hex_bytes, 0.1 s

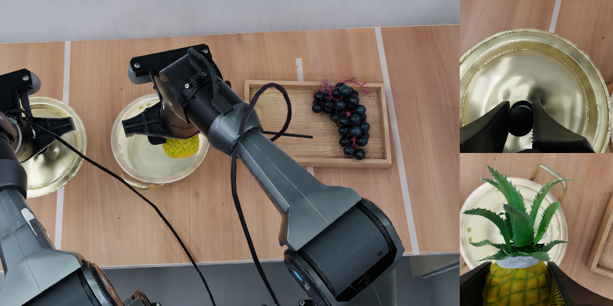R -80 760 318, -15 98 15, 96 11 26, 52. L -310 767 299, -10 94 33, 95 -1 32, 23. Camera 904, 0 94 34, 100 0 0

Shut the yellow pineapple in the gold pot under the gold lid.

7F97E980680980780284A8077F38018047FA7F5D1F
